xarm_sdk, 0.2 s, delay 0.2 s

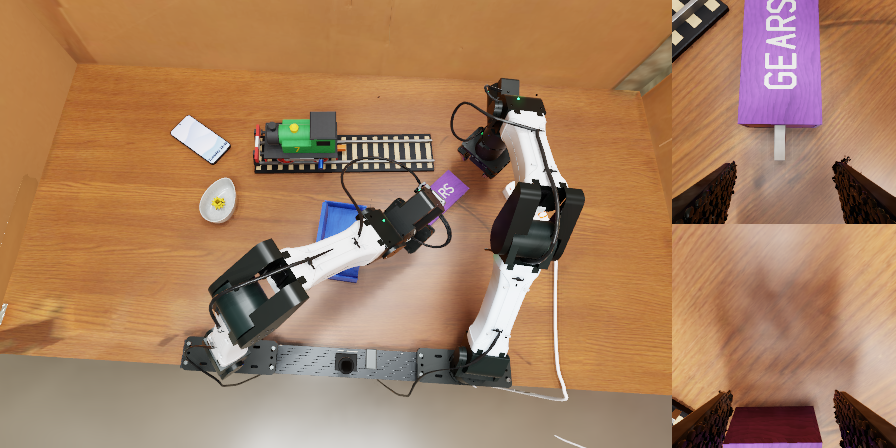R 471 -302 61, 6 -7 -100, -70 -71 1, 54. L 307 -137 87, 41 -39 -82, -69 -72 0, 53. Camera 28 31 901, 31 1 -95, 5 -100 1
right.set_servo_cartesian([471.0, -302.0, 60.9, 179.4, -5.1, -44.4])
right.set_gripper_position(488)
left.set_servo_cartesian([306.8, -136.9, 87.2, -179.8, -34.7, -44.1])
left.set_gripper_position(476)

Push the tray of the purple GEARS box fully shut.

right.set_servo_cartesian([471.1, -301.4, 59.0, 179.5, -4.9, -44.6])
right.set_gripper_position(496)
left.set_servo_cartesian([308.3, -135.8, 75.4, -180.0, -34.7, -44.4])
left.set_gripper_position(373)
